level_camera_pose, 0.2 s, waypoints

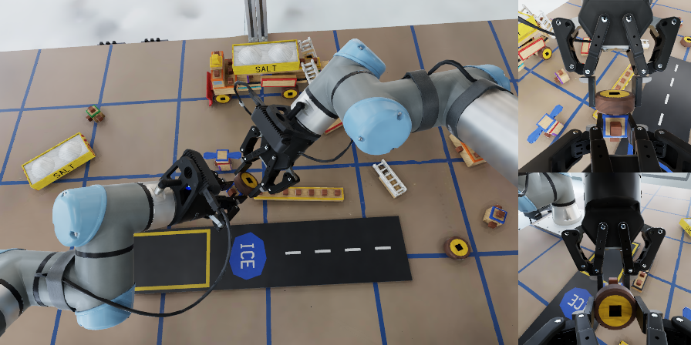R -59 619 246, -64 65 -40, -53 0 85, 52. L -84 635 231, 58 73 36, 52 1 -85, 32. Camera 807, -5 92 40, 100 6 0
R485655311436565460447500585052 L479659308558573536552501415032

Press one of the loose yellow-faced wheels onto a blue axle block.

R485654312436565460447500585075 L479659308558573536552501415000
